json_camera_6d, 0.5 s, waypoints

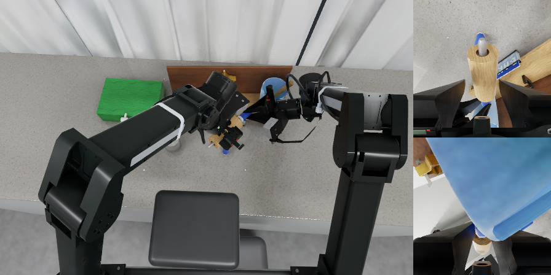R 122 -70 767, -91 7 40, 33 69 64, 20. L 48 -17 719, 32 18 93, -65 -67 36, 50. Camera 814, -2 -37 -93
{"right": {"position": [0.122, -0.070, 0.767], "rotation": [0.231, -0.718, 0.657, 0.332, 0.693, 0.641], "gripper": 0.020}, "left": {"position": [0.048, -0.017, 0.719], "rotation": [-0.690, 0.717, 0.098, -0.647, -0.672, 0.359], "gripper": 0.050}}

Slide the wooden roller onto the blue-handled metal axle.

{"right": {"position": [0.122, -0.071, 0.765], "rotation": [0.229, -0.714, 0.661, 0.319, 0.697, 0.642], "gripper": 0.005}, "left": {"position": [0.036, -0.014, 0.709], "rotation": [-0.699, 0.714, 0.050, -0.657, -0.667, 0.352], "gripper": 0.050}}
